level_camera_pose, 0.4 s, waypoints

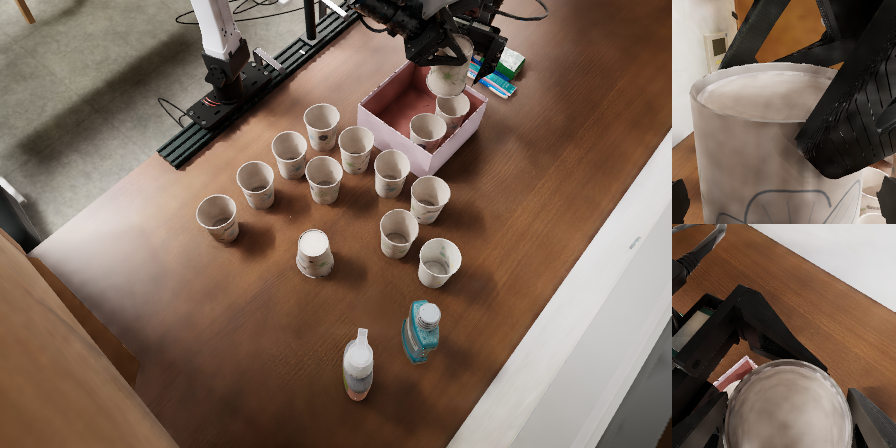R 191 570 612, 80 60 3, 4 0 -100, 53. L 193 620 617, -45 2 -89, -89 -3 45, 92. Camera 871, 0 89 46, 100 0 0
R548643403580560503504500400053 L548655404455502411411497545092

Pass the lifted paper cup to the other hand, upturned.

R547642404581559504504501400048 L548655404455502411411498545092
